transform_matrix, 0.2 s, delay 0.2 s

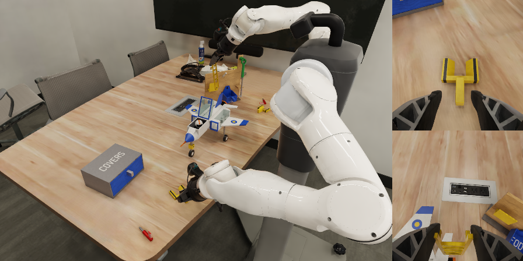R 464 -243 326, 60 -4 -80, -1 -100 4, 38. L 273 307 61, 61 -26 -75, -39 -92 0, 34. Camera -65 823 744, 42 -71 -56, -86 -51 0
right matrix: 0.802 -0.008 0.597 0.464 0.016 -0.999 -0.036 -0.243 0.597 0.038 -0.801 0.326; gripper: 0.038
left matrix: 0.687 -0.387 0.615 0.273 -0.290 -0.922 -0.257 0.307 0.666 -0.002 -0.746 0.061; gripper: 0.034

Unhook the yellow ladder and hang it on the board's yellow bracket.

right matrix: 0.795 -0.099 0.599 0.480 -0.056 -0.994 -0.091 -0.282 0.604 0.039 -0.796 0.295; gripper: 0.000
left matrix: 0.687 -0.389 0.614 0.273 -0.291 -0.921 -0.258 0.307 0.665 -0.002 -0.746 0.061; gripper: 0.033
